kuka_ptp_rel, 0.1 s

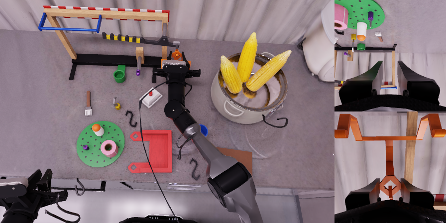R joints 33 141 -119 67 -35 -61, 633 -33 151, 100 0 -2, 0 100 1, 36. L joints 1 33 -36 5 44 -6, 206 321 173, 81 9 -57, -10 99 1, 21. Camera 139 0 772, 40 -1 -91, 3 -100 2

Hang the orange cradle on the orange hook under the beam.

R: PTP_REL {A1 -0.01, A2 0.03, A3 0.00, A4 -0.19, A5 0.00, A6 0.12}
R: GRIP(0.2)
L: GRIP(21.6)
